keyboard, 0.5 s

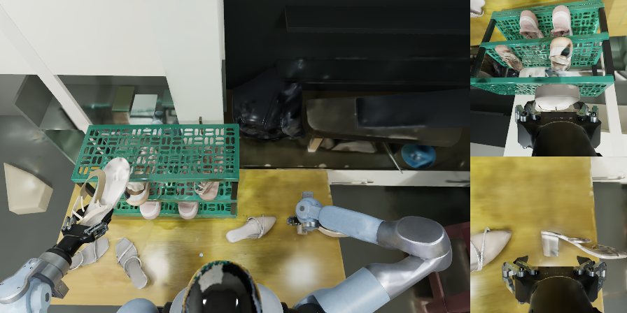R 313 1234 354, 16 98 11, 99 -15 -9, 102. L -404 822 285, 20 43 88, -98 7 18, 78. Camera 1361, 1 87 49, 100 -1 0

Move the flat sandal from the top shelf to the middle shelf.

L> d44 f91 s51 k9 e16 j3 x41
